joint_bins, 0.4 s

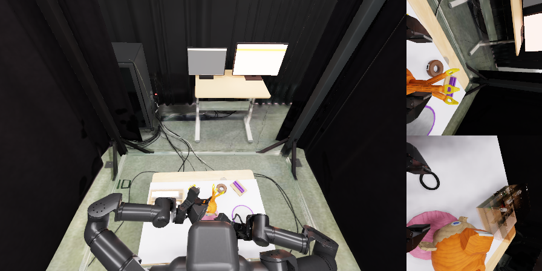R joints -23 -69 60 -147 -59 39 -12, 266 -51 104, 33 67 -66, 89 -45 0, 73. L joints -95 53 -118 -140 93 0 46, 405 -4 243, 70 -58 -43, -64 -77 0, 75. Camera -42 38 1211, 68 -4 -73, -3 -100 2

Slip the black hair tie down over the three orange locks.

129 148 134 131 124 145 108 180 126 131 128 127 129 130 125 184
